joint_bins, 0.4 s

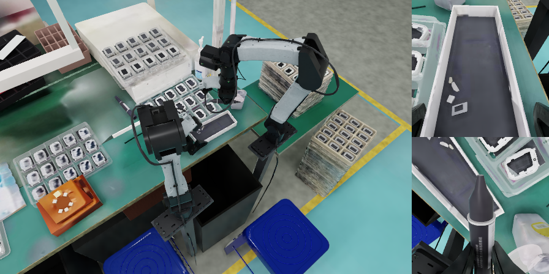R joints 23 78 62 -74 0 -25, 202 -144 136, 0 0 -100, 75 -66 0, 17. L joints -22 99 31 0 56 64, 202 -2 31, -12 -85 -51, -99 14 0, 93. Camera -261 352 912, 41 -35 -84, -65 -76 0

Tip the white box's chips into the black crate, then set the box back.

128 128 128 128 128 128 0 128 129 128 128 128 128 228
